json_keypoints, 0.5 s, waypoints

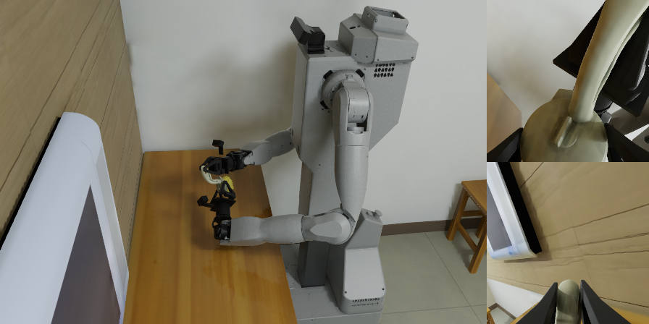R 520 78 291, 75 60 28, 67 -67 -32, 19. L 450 75 188, -4 -94 33, -46 31 83, 66. Camera 536 1577 1343, -10 -82 -56, -99 12 0
{"right": {"points": [430.5, 5.6, 257.4, 507.1, 91.1, 297.5, 533.1, 64.7, 285.0]}, "left": {"points": [455.3, 188.4, 148.9, 430.3, 88.4, 224.0, 469.8, 61.8, 152.5]}}

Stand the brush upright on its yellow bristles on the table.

{"right": {"points": [429.4, 3.7, 257.2, 495.7, 99.5, 302.3, 542.2, 52.4, 279.9]}, "left": {"points": [455.9, 188.0, 149.3, 440.1, 81.6, 207.2, 460.9, 67.7, 169.6]}}
